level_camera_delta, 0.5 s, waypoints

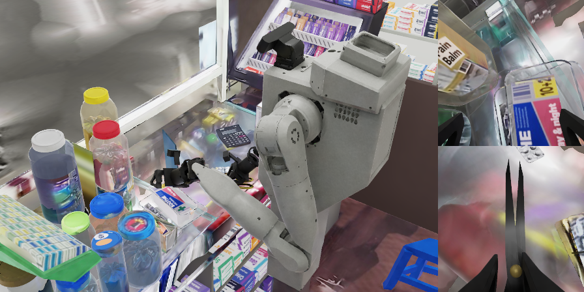R 35 1261 1588, -69 73 1, 5 3 100, 23. L -209 1149 1441, -64 62 46, 76 41 50, 89. Camera 1275, 0 56 83, 100 0 0

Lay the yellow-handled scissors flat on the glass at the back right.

R500502502501501500477
